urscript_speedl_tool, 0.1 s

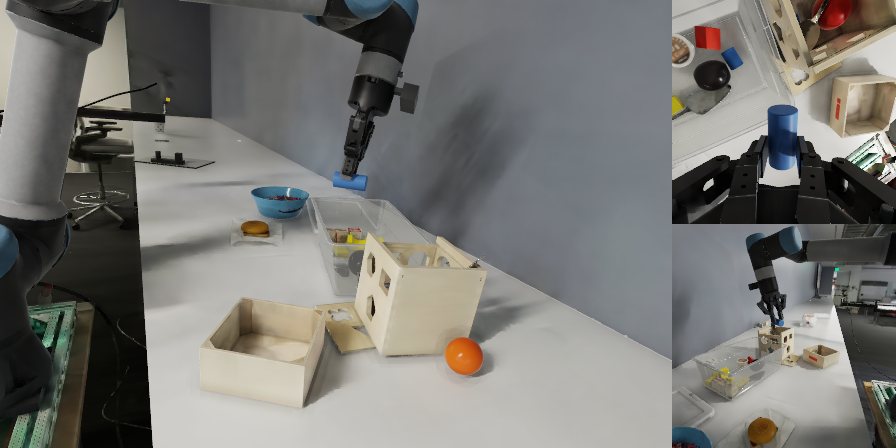R 34 126 698, -21 95 -22, -19 -26 -95, 26. Camera 367, 3 31 95, 100 -8 0

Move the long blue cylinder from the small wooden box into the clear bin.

speedl(in_tool([0.057, -0.266, -0.033, 0.41, 0.06, -0.28]), a=5)
rq_move(255)
